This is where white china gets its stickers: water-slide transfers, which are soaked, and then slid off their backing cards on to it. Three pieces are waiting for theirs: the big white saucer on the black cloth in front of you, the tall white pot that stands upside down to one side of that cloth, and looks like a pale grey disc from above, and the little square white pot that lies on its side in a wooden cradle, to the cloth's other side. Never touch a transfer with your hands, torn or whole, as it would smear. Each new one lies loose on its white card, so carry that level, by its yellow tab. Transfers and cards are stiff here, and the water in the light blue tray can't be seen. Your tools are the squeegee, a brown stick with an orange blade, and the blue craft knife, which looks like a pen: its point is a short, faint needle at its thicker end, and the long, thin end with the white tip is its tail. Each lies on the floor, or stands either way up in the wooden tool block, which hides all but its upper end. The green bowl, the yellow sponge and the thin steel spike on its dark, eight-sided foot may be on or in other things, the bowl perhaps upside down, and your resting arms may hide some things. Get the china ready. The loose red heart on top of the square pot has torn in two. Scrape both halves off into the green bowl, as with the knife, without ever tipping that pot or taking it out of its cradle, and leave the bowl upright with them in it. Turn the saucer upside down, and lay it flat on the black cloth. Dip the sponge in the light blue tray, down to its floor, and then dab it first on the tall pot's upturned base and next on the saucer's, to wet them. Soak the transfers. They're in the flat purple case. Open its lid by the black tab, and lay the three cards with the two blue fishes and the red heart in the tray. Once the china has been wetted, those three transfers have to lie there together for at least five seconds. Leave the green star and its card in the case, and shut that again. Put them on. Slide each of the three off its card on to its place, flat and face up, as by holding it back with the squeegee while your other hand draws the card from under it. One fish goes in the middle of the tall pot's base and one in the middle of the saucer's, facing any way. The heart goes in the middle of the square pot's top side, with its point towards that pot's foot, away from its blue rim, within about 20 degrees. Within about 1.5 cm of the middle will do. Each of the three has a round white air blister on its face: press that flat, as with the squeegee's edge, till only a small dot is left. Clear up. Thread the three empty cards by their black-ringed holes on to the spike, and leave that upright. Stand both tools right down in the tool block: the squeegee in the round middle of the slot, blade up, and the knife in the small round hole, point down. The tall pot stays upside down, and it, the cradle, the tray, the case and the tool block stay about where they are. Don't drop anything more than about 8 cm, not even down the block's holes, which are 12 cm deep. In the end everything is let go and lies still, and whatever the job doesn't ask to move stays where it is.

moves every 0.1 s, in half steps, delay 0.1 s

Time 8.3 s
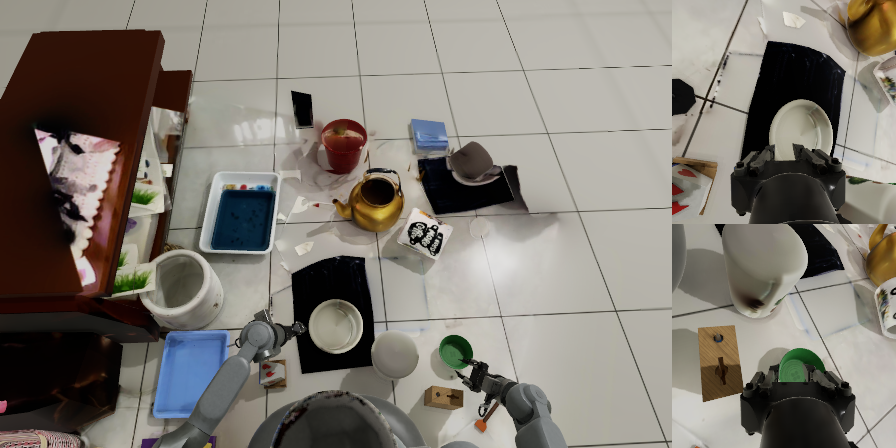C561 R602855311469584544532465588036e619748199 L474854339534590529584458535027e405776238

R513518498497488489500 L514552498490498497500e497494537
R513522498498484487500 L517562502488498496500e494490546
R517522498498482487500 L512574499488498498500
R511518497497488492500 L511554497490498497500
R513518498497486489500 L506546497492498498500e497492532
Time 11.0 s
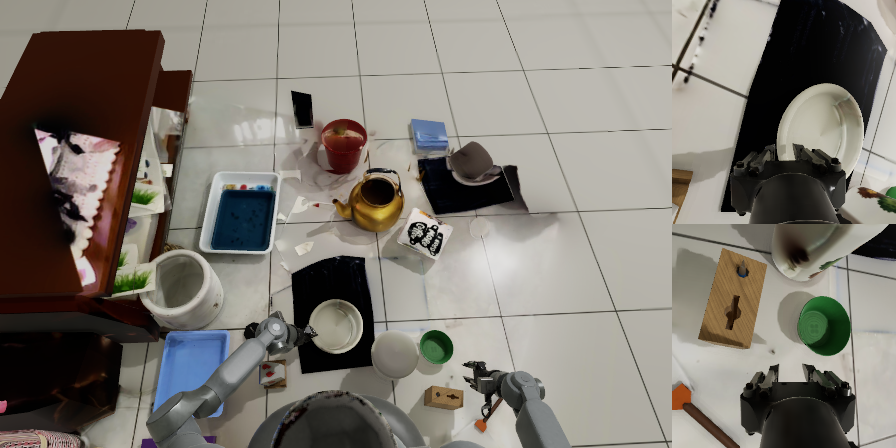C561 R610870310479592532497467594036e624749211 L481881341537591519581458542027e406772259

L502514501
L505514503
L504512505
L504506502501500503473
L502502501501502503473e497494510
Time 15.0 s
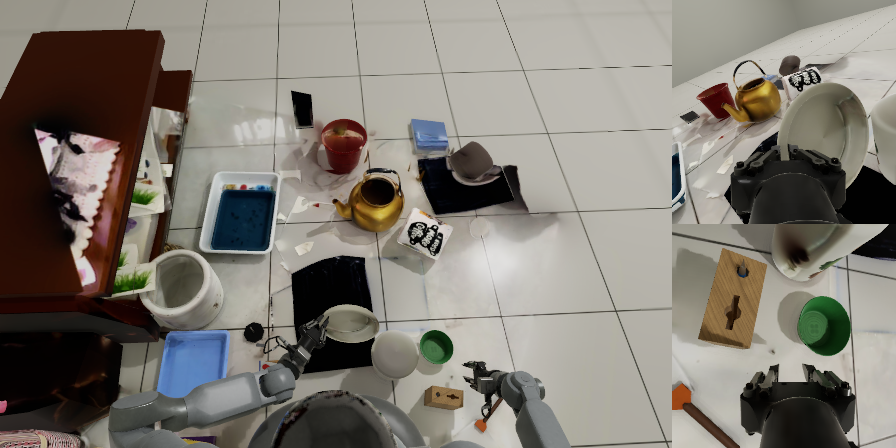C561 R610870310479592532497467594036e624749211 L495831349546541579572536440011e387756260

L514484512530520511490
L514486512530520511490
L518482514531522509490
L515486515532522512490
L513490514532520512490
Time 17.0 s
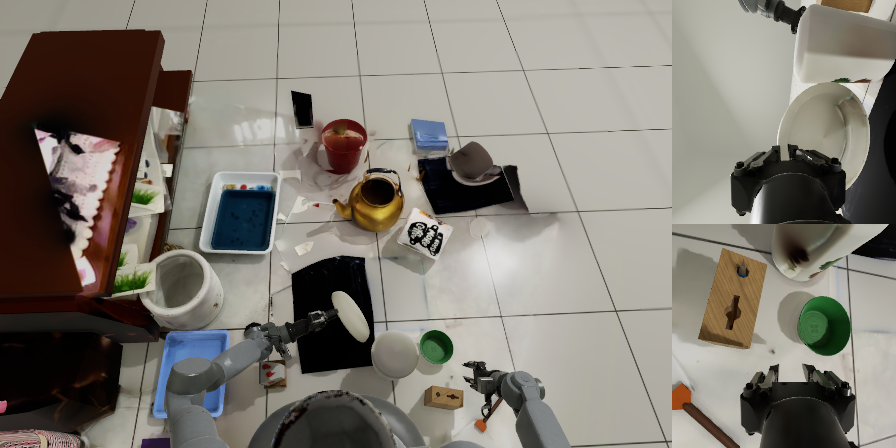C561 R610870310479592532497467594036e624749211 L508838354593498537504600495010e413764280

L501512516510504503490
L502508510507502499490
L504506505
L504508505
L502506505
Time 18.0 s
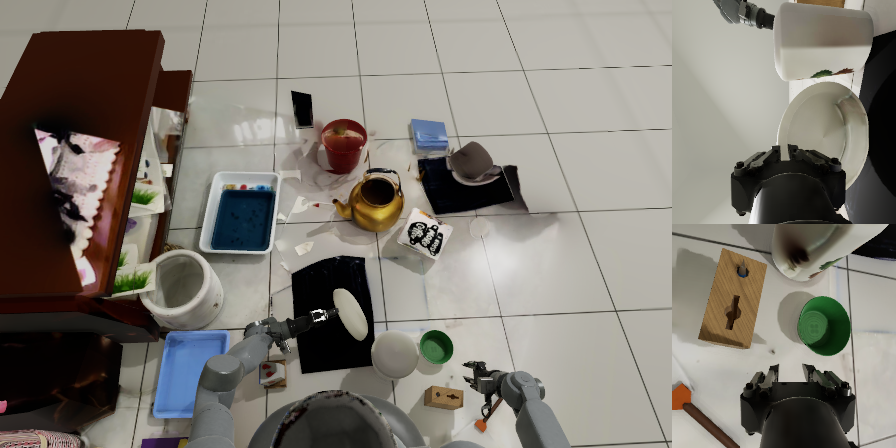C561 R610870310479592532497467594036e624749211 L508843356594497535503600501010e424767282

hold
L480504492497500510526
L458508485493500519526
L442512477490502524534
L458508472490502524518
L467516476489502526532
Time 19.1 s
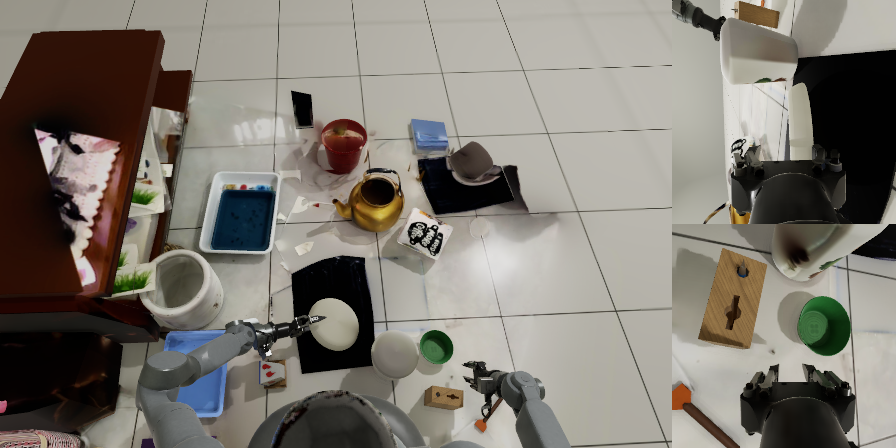C561 R610870310479592532497467594036e624749211 L487862349584545531458589484071e399753282

L494556495491500522500e512510499
L495558497491500522500
L492550498496500512500
L488544496
L468528488
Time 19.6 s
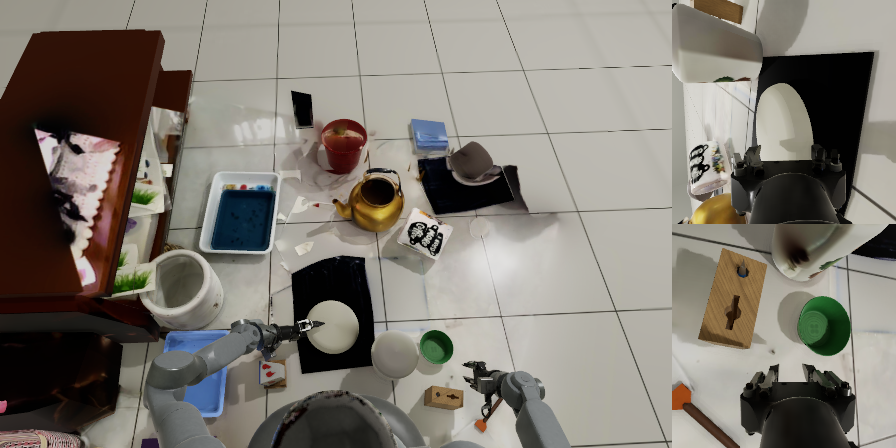C561 R610870310479592532497467594036e624749211 L485876347577558528446582480071e401755282

L459508488
L464494495
L480468492
L487446491
L493460496
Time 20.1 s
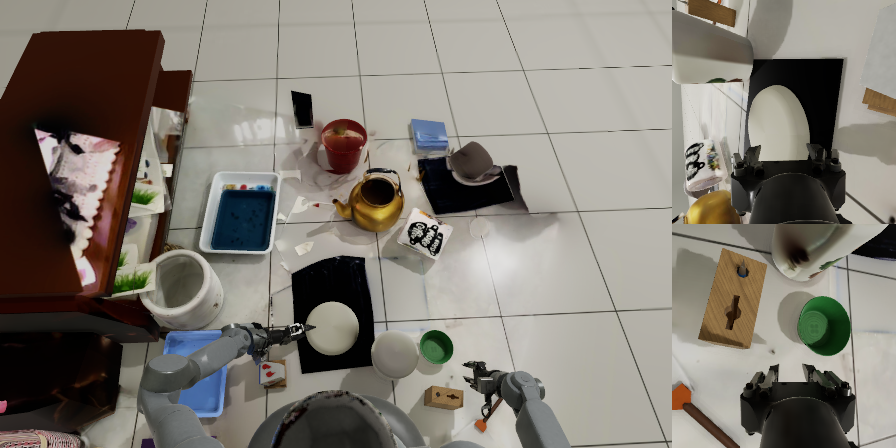C561 R610870310479592532497467594036e624749211 L475873345576559528445581480071e398754280

L508482497
L512496495
L505498498
hold
hold
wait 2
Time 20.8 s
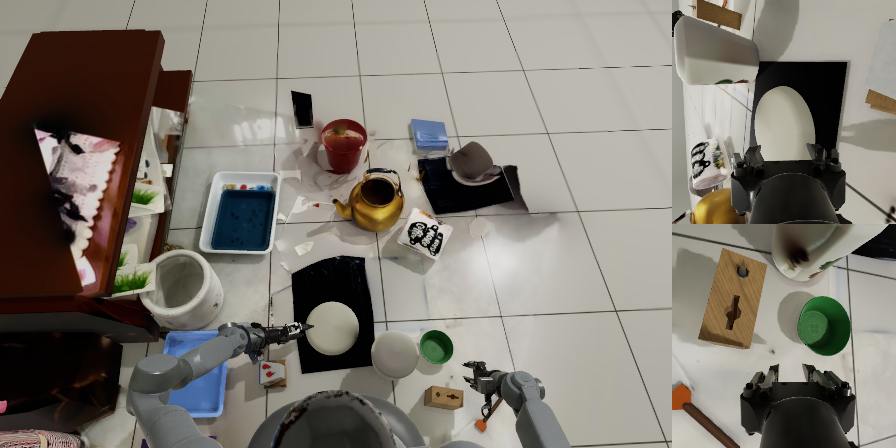C561 R610870310479592532497467594036e623749211 L476871344576558528445581480071e395751279

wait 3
R483502507501494494500
R468504513502488488500
R442502520504480484500
R439504518504480484500
R449502512502486492500
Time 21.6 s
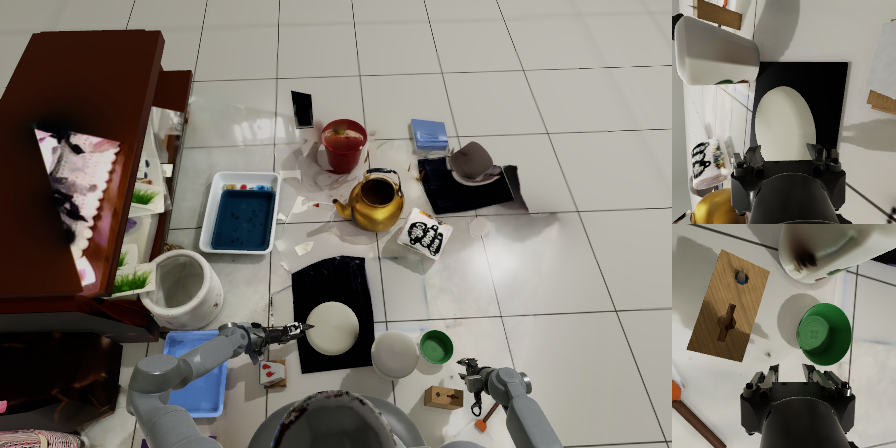C561 R603870313487594532482466592036e623751213 L477871344576558528446581480071e395751279

R463512510501490494500
R473518513502492492500
R469518511501494494500
R478514504500496496500
R487514504
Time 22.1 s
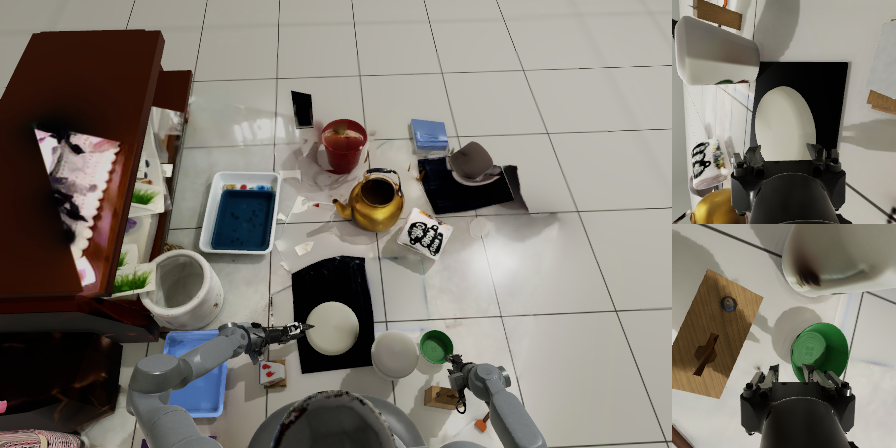C561 R596873316490594533473466590036e621755216 L477871344576558528446581480071e395751279

R492516503
R495516504
R493514505
R495514506
R493514505
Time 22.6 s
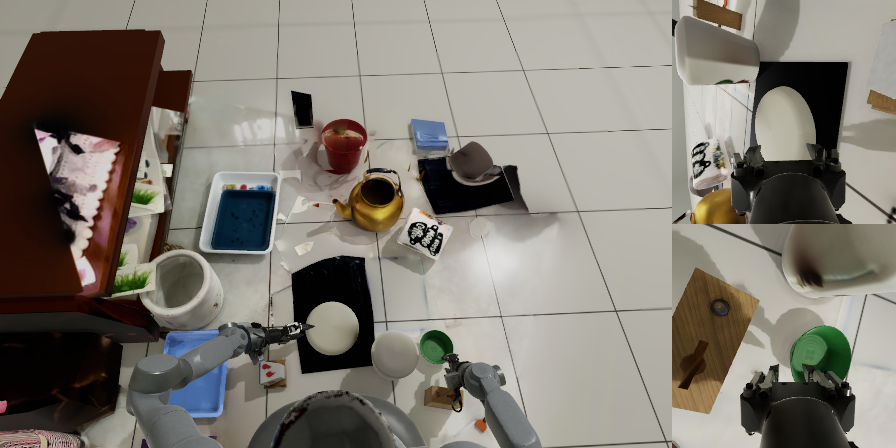C561 R595877318490594533473466590036e619757217 L477871344576558528446581480071e395751279

R495510502500498500464
R496504500500498500464
R498502499500500500476
hold
hold
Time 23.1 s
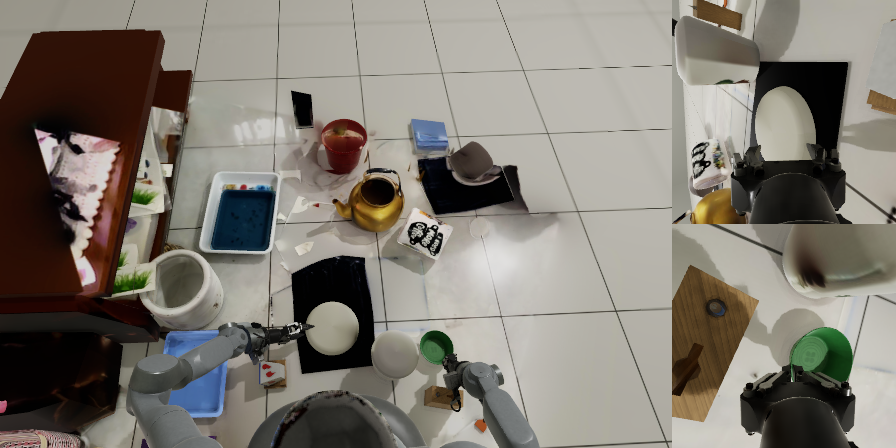C561 R595878318490594533472466590003e619758218 L477871344576558528446581480071e393749279

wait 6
R494468508500498500497 L511478506494496512464
R487436516 L523454512489492521464
R477438544503492499497 L545428517492494516475
R468462562503488499497 L549436505492496516492
R460474565502488501497 L539444502491496518500
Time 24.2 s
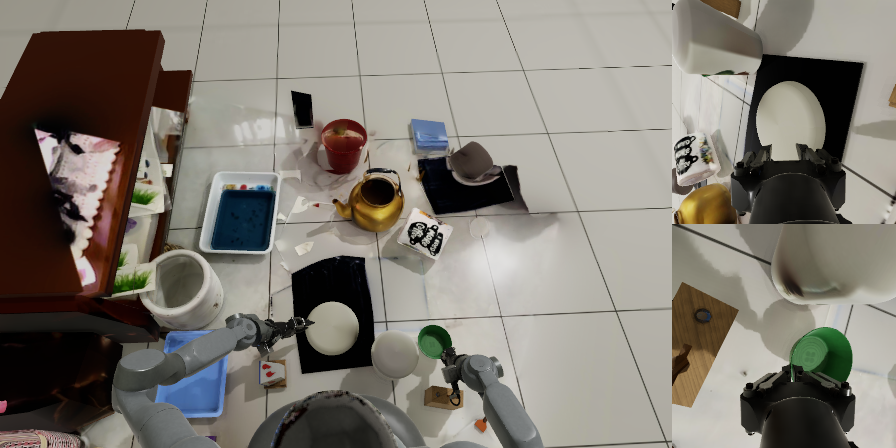C561 R590868325489594532468466589003e620758221 L480862347563572528434569470036e389742281

R472486537499492502497 L530460502493498510500
R471490534500492500497 L529460506494498511500
R462490543500488500497 L523462508491494518500
R450484557502486501497 L540442514492494516500e511486522
R469490538500492500497 L532460508495498509500e509496514
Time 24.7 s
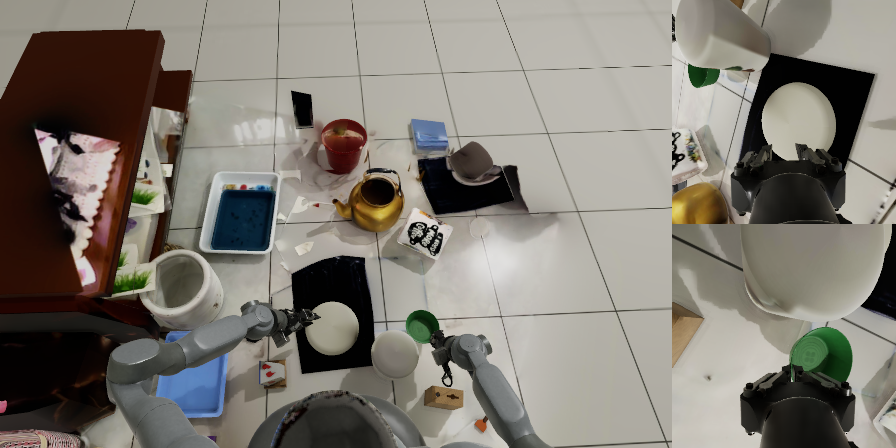C561 R581865337486594531460466585003e617762231 L485851350549583525426555461036e389736286

R464490531499490502497 L529462504494498511500
R456488538498486499497 L521460507490494520500
R445482550500484500497 L542440515493494517500
R459488531502488501497 L528462510496496512500
R460490524500488500497 L521472504495498509500
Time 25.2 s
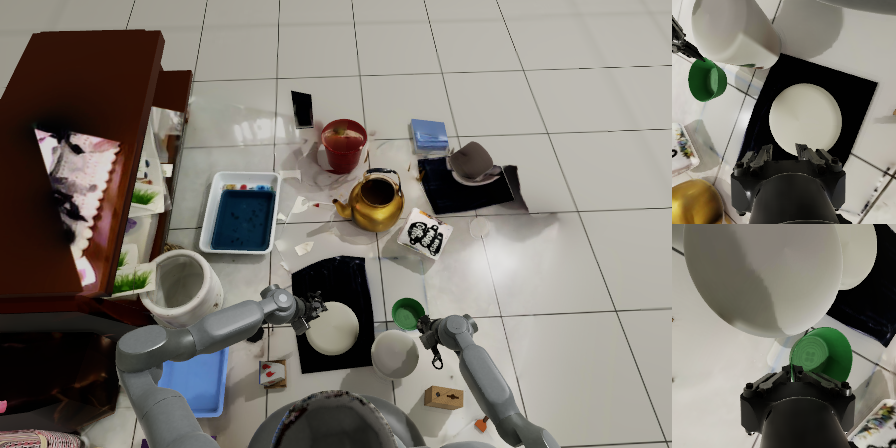C561 R571861346483594529451466580003e612767242 L491841352537590521422543454036e395733293

R449486528500484500497 L515472506494496512500
R437476544502482501497 L526460511494496512500
R458488523500488500497 L521474507495498509500
R457486523500488500497 L509490505
R450486523498484499497 L497502501e500508496
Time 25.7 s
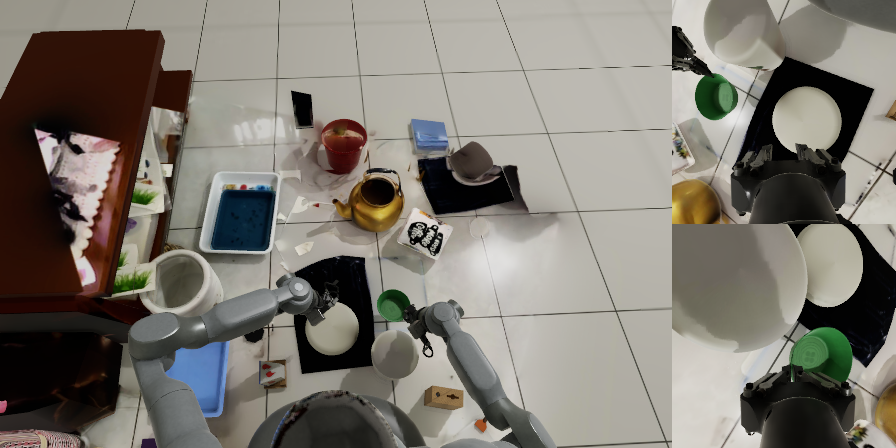C561 R558858353479594526440467573003e607769251 L495835353529594518420534450036e400731298

R434476536501482503497 L496504503e498508495
R455486522501488503497 L497504501
R456488515500488500497 L497504501
R446484517499482497497
R428474526502480501497
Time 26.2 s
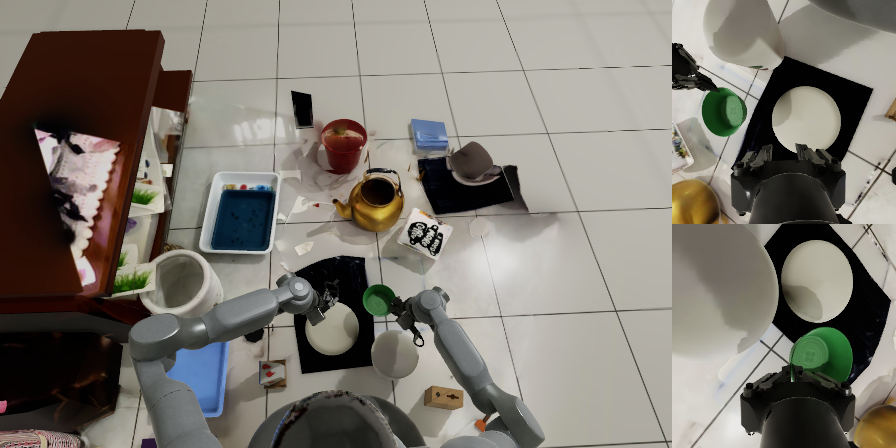C561 R545854358476594523431467564003e602771259 L495835353528594518420533450036e400732298

R453484516500486500497
R454488501500486500497
R446484495500482500497
R437478495499482502497
R447480497500486500497
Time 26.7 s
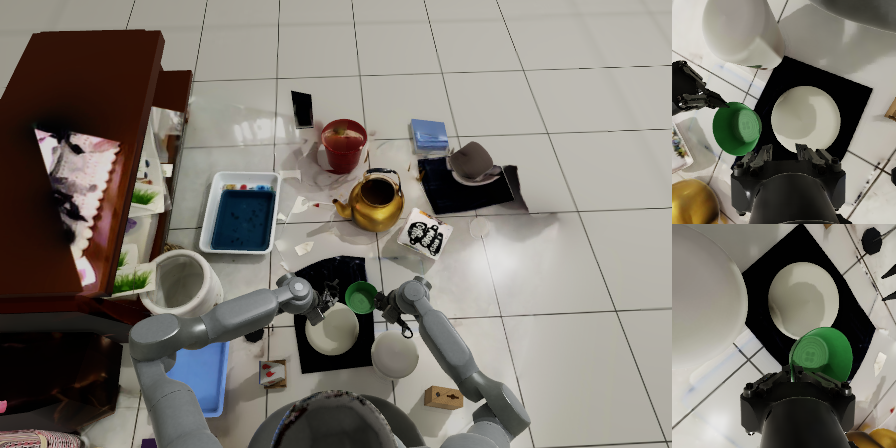C561 R532849360473594519422467554003e597772266 L494836353528594518420533450036e400732298

R461486493500488500497
R468488488502490501497
R476490490502492501497e508492511
R480492492500494500497e510488512
R489494494500496500497
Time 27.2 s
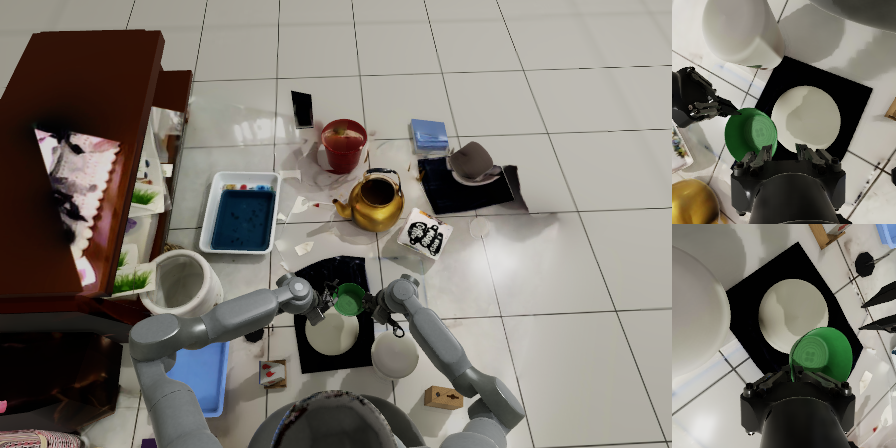C561 R523847357471594517419466547003e595771268 L494836353528594518420533450036e400732298

R491494495500496500497
R489494494500496500497
R487492495500494500497
R487492495
R492496498e507492508
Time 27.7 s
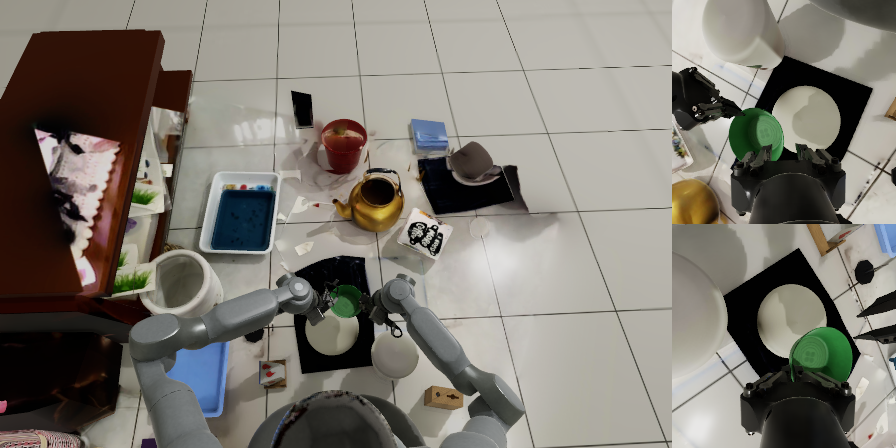C561 R521846356470594516417466544003e596771270 L494836353528594518420533450036e400732298

R496498498e510492507
R504498500
hold
hold
hold
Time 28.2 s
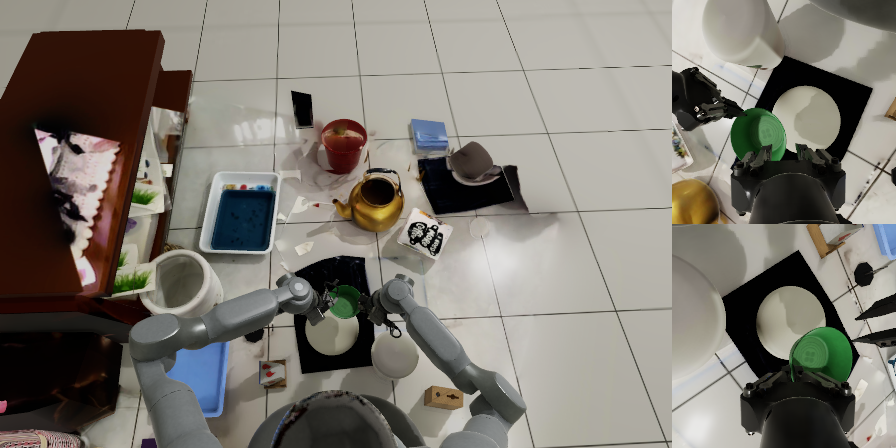C561 R521846356470594516417466544003e596770271 L494836353528594518420533450036e400733298

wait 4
L504518502
L505532503
L502536501
L497520501
L501516503
L504516505
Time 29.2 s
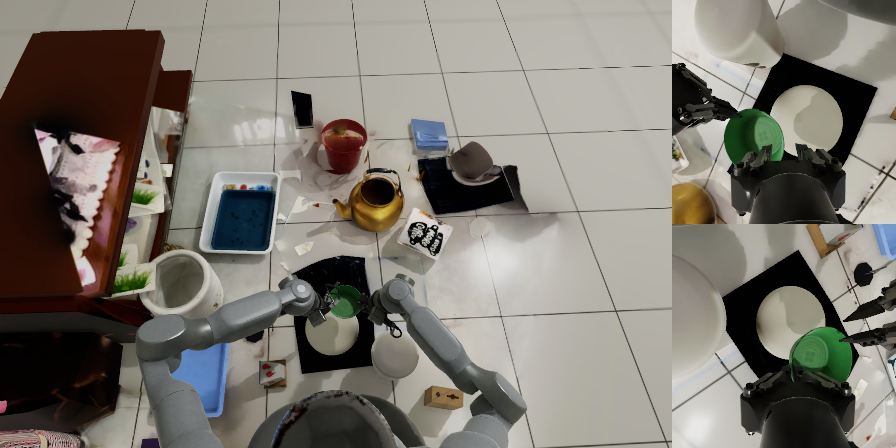C561 R521845356470594516417466544003e596770271 L495842354528594518420534450036e403735298

L504518502
L501516503
L501516503
L504514502
L504514502
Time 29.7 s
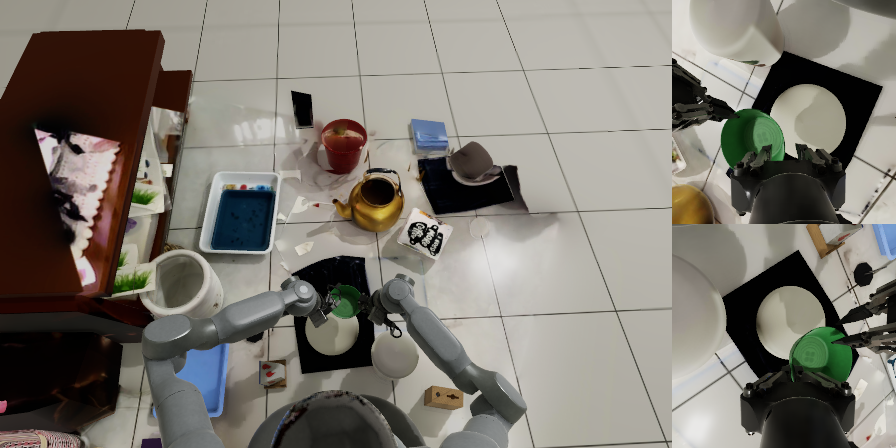C561 R521845356470594516417466544003e596770271 L497846355528594518420533450036e404737299

L502508501501500498464
L497504501500500500464
L496502500500500500476
L498500499500500500495
hold
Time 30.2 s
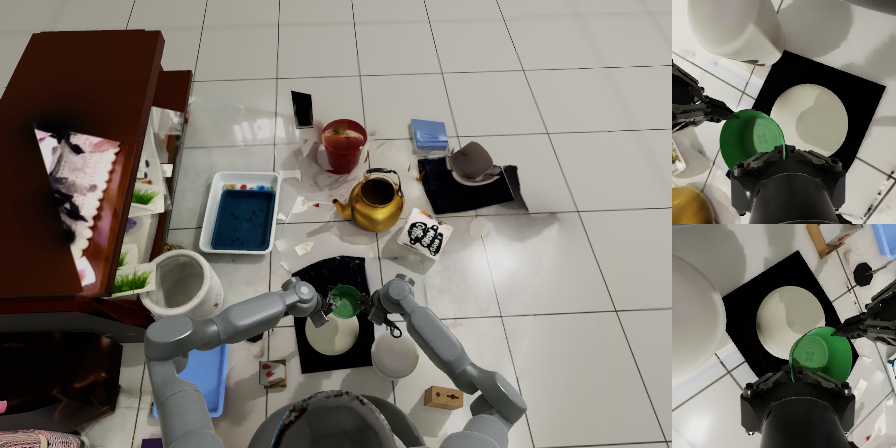C561 R520845356470594516417466544003e597770271 L497847355529594518420534450003e405737299

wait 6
R500500500500500500529
R500500500500500500529
R500502500500500500522
R500502500500500500506
hold
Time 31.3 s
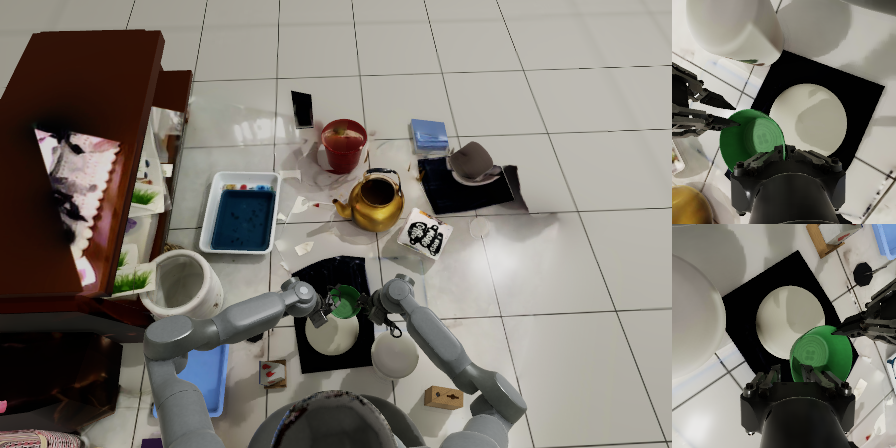C561 R520845356470594516417466544031e597769271 L496847355529594518420534450003e405737298

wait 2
R509472496
R519444490
R518446496
R538470500499502497493
R562486498497504496493e546466499
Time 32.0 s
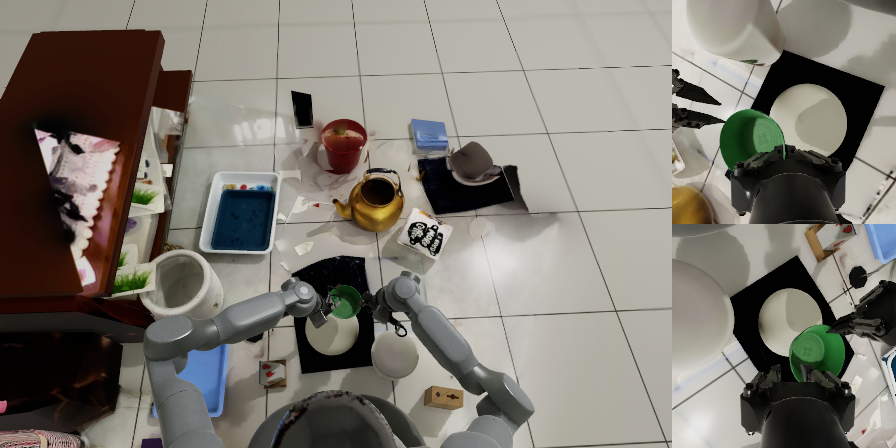C561 R524837354470594515417467545029e602767270 L497847355529594518420534450003e404737298

R575488503498504495495e553460498
R577504499497504492500 L487490491500496500497
R573520495497504494500 L473478479500492500497
R573528493496506495500 L463474472500490500497
R555520495497504496500 L480482478
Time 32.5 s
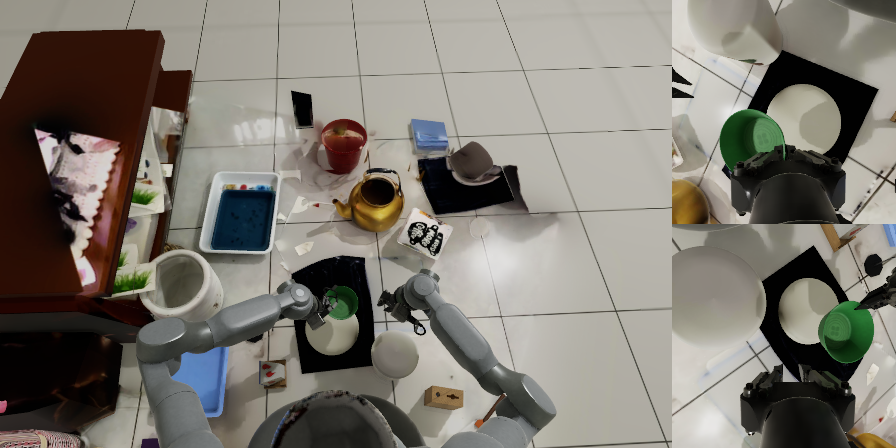C561 R542839354475596514418471549024e610760268 L492843352528594520423534446003e399736295

R552516491497504496500e530476491 L475480471500494500497
R558520483496504495500e534472486 L458474464500488500497
R577526477495506493500 L448470457498486499497
R552520482497504496500 L470478466498492499497
R550518477497504496500 L469484464500492500497
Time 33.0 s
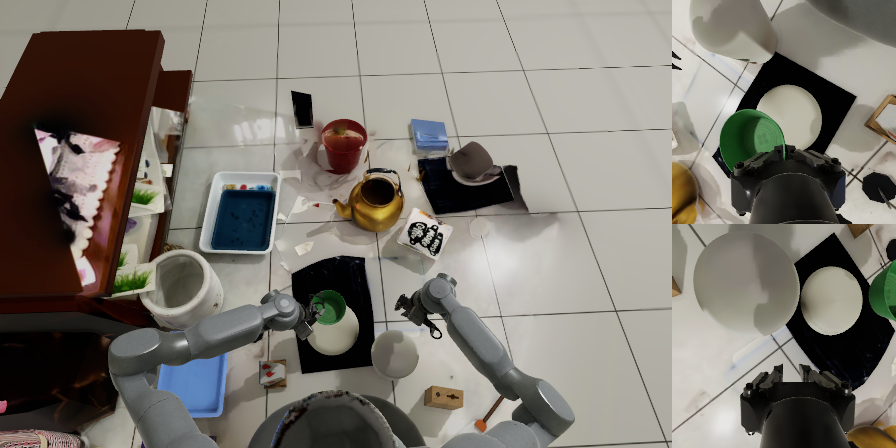C561 R556843351479597513419475552024e617756264 L483838344526594522428534439003e389732288

R559518474497504496500 L456482459500488500497
R570522469496504495500 L445482453498486499497
R551516479496504495500 L468486465498490499497e468498458
R550516478497504496500 L467490465500490500497e468500457
R555518472497504496500 L455492456500488500497
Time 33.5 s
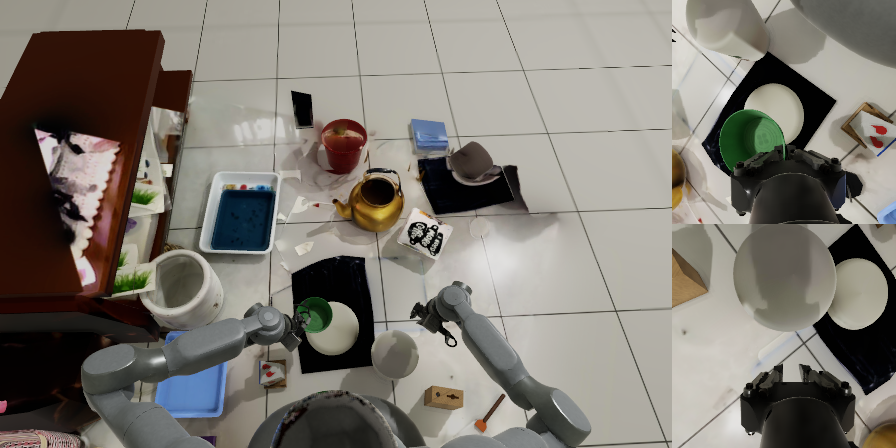C561 R568847346481597512420478555024e622752258 L472833336523594525435534432003e380729278

R571522463497504494500 L442494452500486500497
R549514476 L466496466500490500497
R550516474496504495500 L465500464498490499497
R556518470496504495500e523470487 L455500456498488499497
R567522463496506495500e525464482 L439502448499484502497
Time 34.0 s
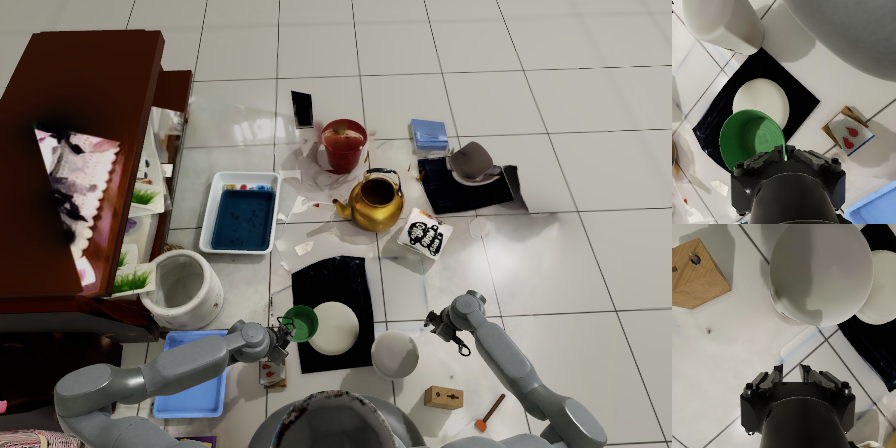C561 R582852339485598510421482558024e627747253 L459832326520594527444534425003e372725267

R551516470496504495500 L465500464500490500497
R548516469496502495500 L464504461498492499497
R552518464497504496500 L451506459500488500497
R568524456496504495500 L441510449497484501497e475480435
R551516470497504496500 L464506461498490499497e486490454
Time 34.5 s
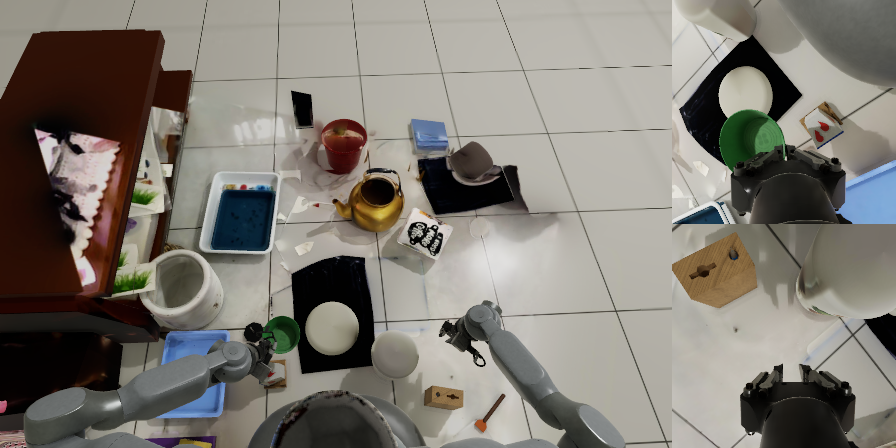C561 R595856331488599508422486561024e631741249 L448833316517594529453534419003e366720254

R549514471497504496500 L463508467500490500497
R554516465497504496500 L454514463500486500497
R568520456497504494500 L443520450497484501497
R550514469496502495500 L461514462499490502497
R546514468496504495500 L464522465499492502497
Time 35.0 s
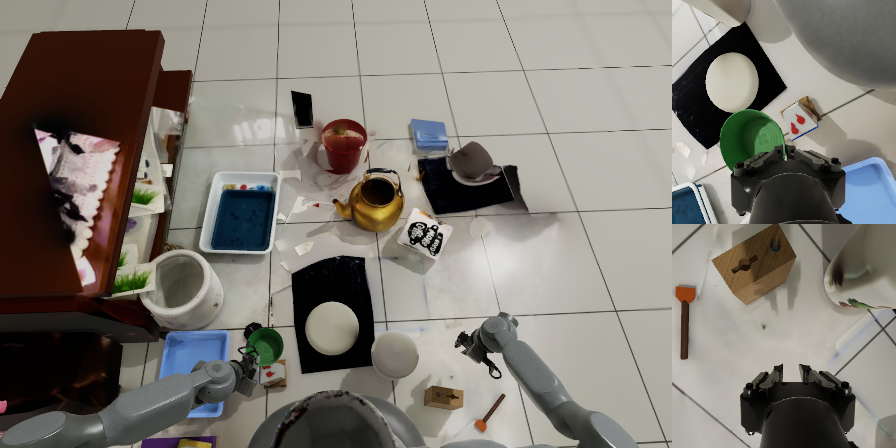C561 R608860324491599506424490564024e634736245 L437836307513594531462534414003e363715244

R550518461497504496500 L459534463500490500497
R563520449496504495500 L445544453497486501497
R546514463496504495500 L458532467497490501497
R544514462497502496500 L463536472499492502497
R546516454497502496500 L461548471499490502497
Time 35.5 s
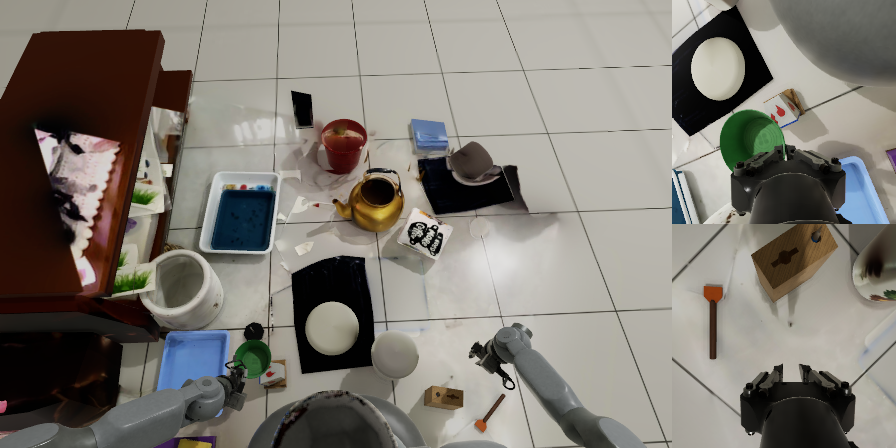C561 R619864314494600505426492566024e637731242 L428844300512594533470535411003e362713240

R562520442495504493500 L451560459496488503497
R543512461497504496500 L466542475499492502497
R540512458497504496500 L467544476497494501497
R546514452 L470552475499492502497
R553518437496502495500 L460560468498492504497e504526493
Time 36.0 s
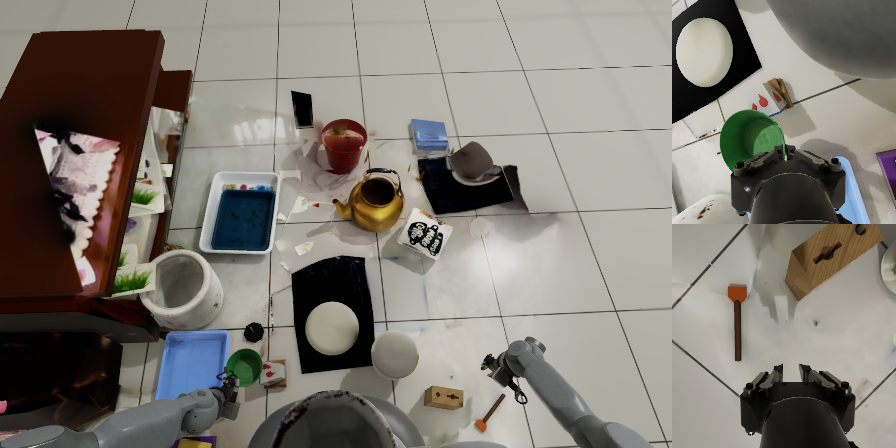C561 R629868305496600504427494569024e638727240 L421855294509594534476535409003e362716240

R542512454496502495500 L473542475e503520490
R538512457496502495500 L482534491499496502497
R538514457 L496534500
R541516451496504498500 L496534495
R534514461 L492528494
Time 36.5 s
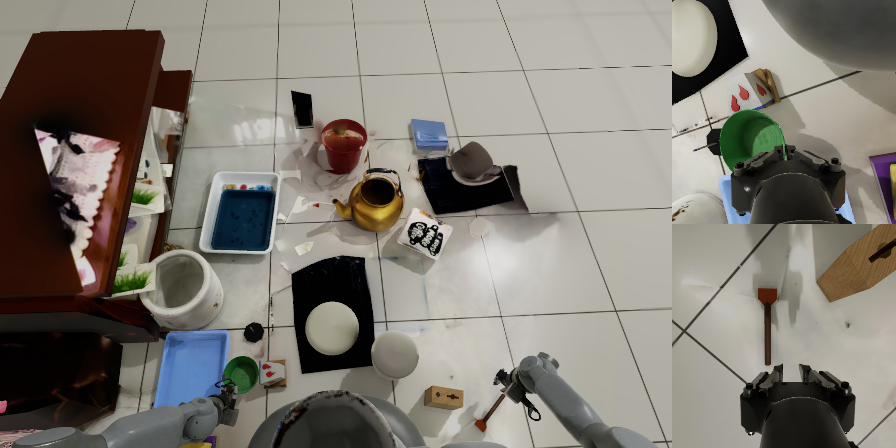C561 R639871294498600502429498570024e639724238 L418864292508594533479534409003e363721240

R524510472497502496500 L495520493
R516514479 L497512494
R509518487 L494506495
R505520487 L494504495
R501518489 L496502495
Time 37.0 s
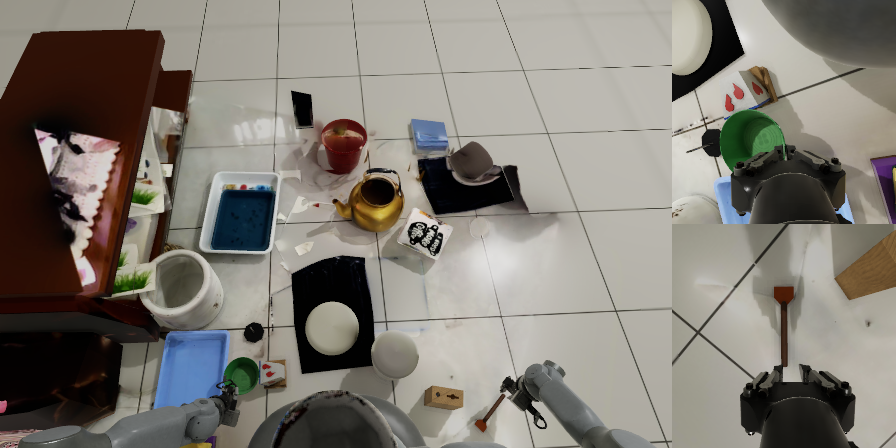C561 R643874290500600501429500571024e639725237 L418867291508594533479534408003e364723241

R502516492 L496502495
R502516492 L496502495
R501516494 L496502495
R501512494 L496502495
R500506496 L496502495
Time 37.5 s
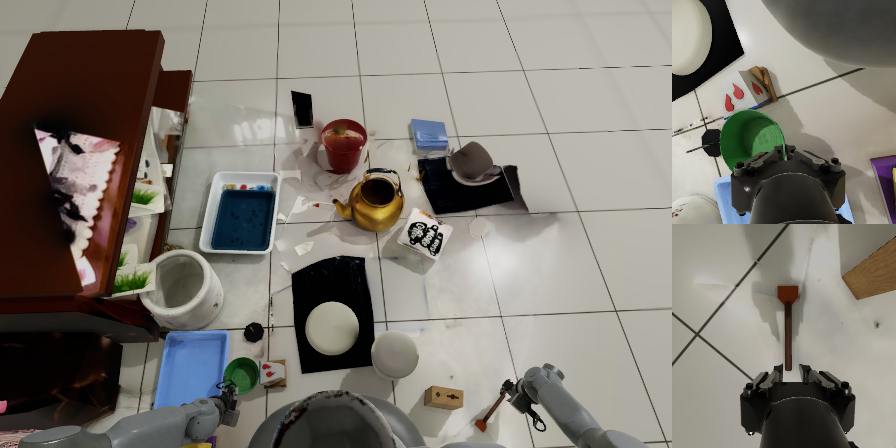C561 R644878289500600501429500571024e638727237 L418867291508594533479534408003e364723241

L495502497
L496502498
hold
hold
hold
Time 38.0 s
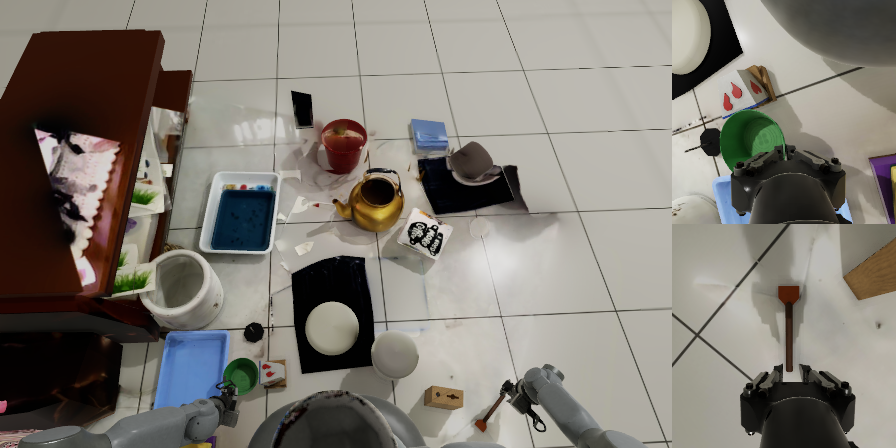C561 R644878289500600501429500571024e638728237 L418867291507594533479534408003e364724241

hold
L498518508501500503497
L496530516502500505497
L497524514
L501520507
L507522504
L509522500
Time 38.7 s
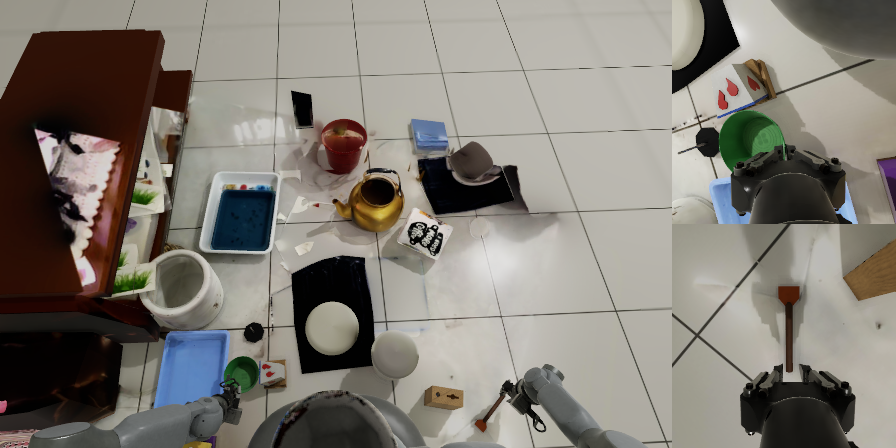C561 R644878289500600501429500571024e638728237 L418873293505594533478534408004e366728243

L506518501
L504514502
L505512503
L504512502
L506514501
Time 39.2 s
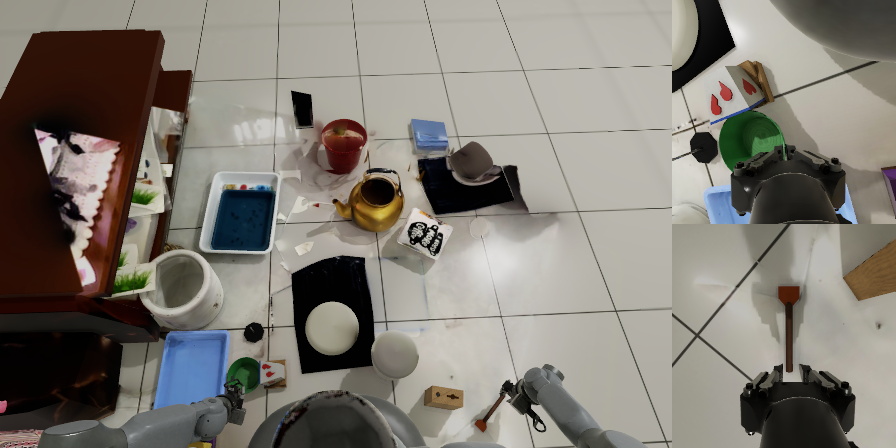C561 R644878289500600501429500571024e638728237 L419877293505594533478534409003e367732244

L504510502e505514491
L502506501502500501527e503510490
L501500503502500501527
L503498504500500500521
L503498504500500500506
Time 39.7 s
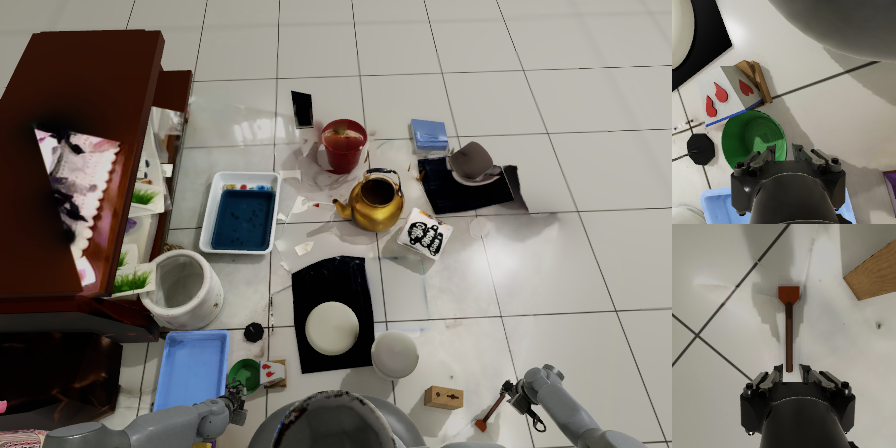C561 R644878289500600501429500571024e638728237 L419878293504594533478534408029e368734243

L504498505
L504498505
L504498505
L504498505
L504498505
L504498502
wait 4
L498468490501498498500
L495436479
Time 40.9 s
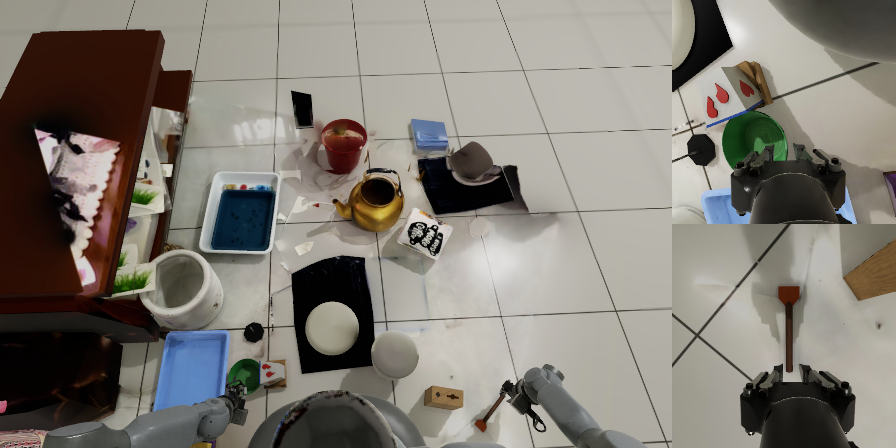C561 R644878289500600501429500571024e638728237 L420876293505594534478534409029e367732242

L490438484505482496540
L492452494509468491540
L488470501512466490540
L484480505511466492532
L486486506511466492520
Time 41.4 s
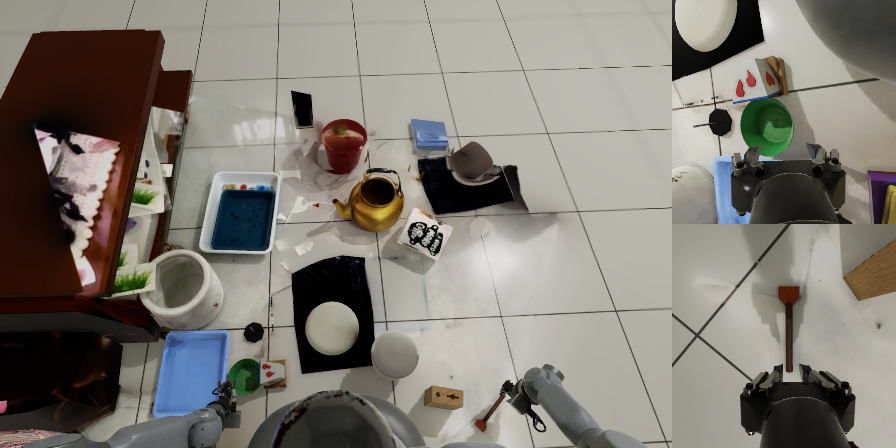C561 R644878289500600501429500571024e638728237 L416865292500591542504542409082e364725237

L485488508512466490510
L483490502509466491500
L481490501511466492500
L486490502512464490500
L488494498510464489500
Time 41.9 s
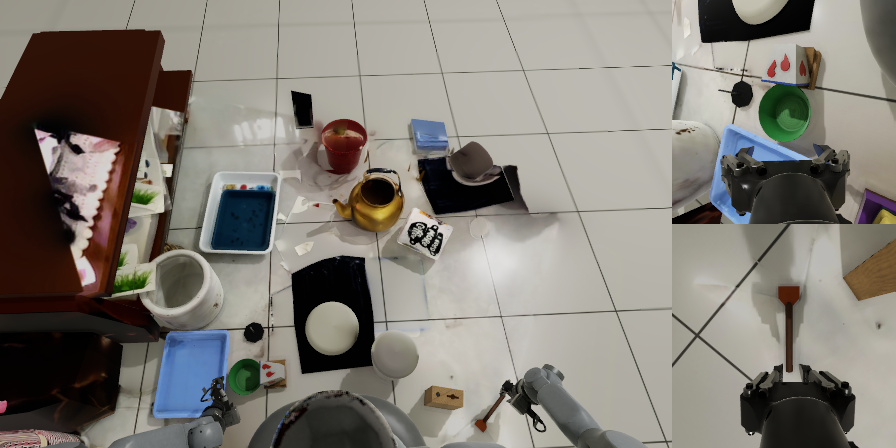C561 R644878289500600501429500571024e638728237 L411862293492586551537550421091e364726234

L488494501511466492500
L486496497511466492500
L488496494510466489500
L485496494512466490500
L487498495512466490500
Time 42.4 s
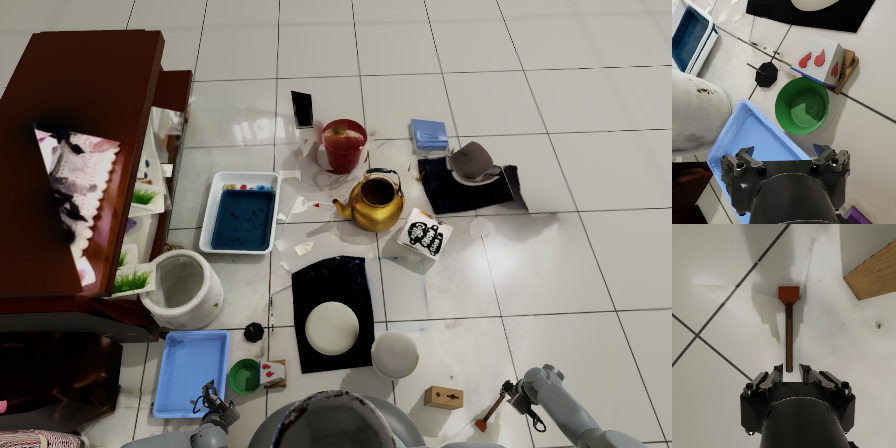C561 R644878289500600501429500571024e638728237 L407860293481581556563553444091e366729230

L487500491509464491500
L481498493511464492500e510522476
L484500492511466492500e511522474
L481502488511464492500
L480500490511464492500
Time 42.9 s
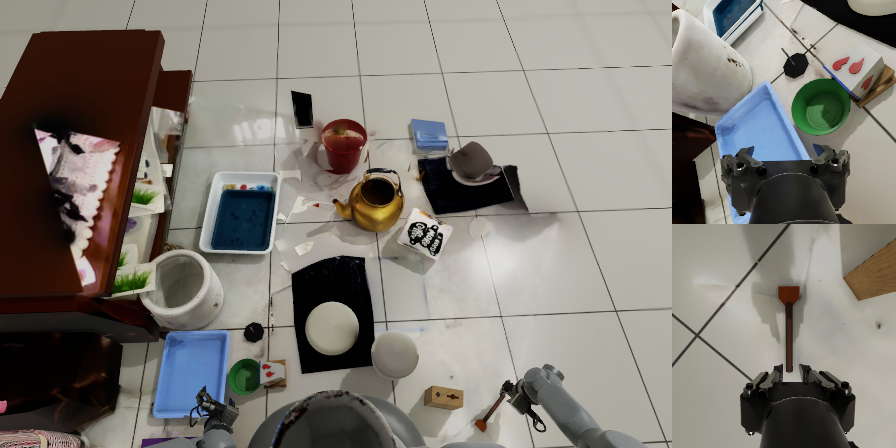C561 R644878289500600501429500571024e638728237 L403859291469577556582551473091e368735226

L482500486509464491500
L482500486511466492500
L483500485512466490500
L482502482511464492500
L481500484511464492500
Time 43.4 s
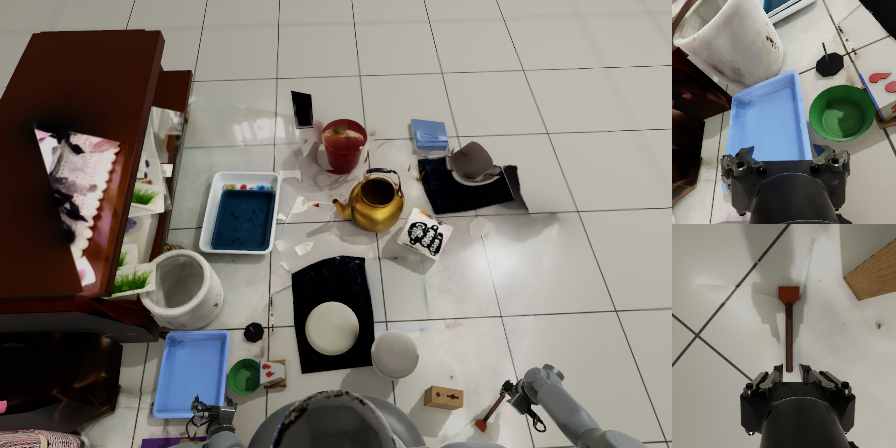C561 R644878289500600501429500571024e638728237 L398858288458575552589546507091e370739222

L485502481512464490500
L482502479511464492500
L482504477511466492500e516518470
L482502477511466492500e516516465
L481502472509464491500
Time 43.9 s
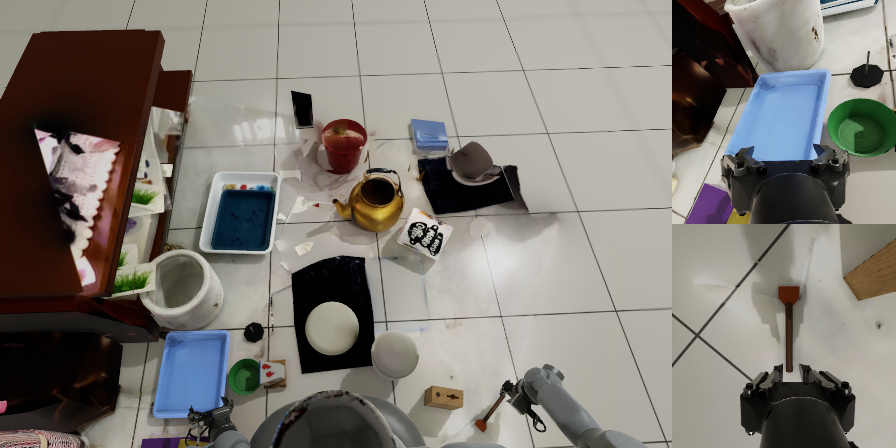C561 R644878289500600501429500571024e638728237 L395859283448573544585535540091e373743217

L483502473511464492500
L484502469511464492500
L487504464509464491500
L484502465511464492500e516508465
L488502462512464490500e518506457
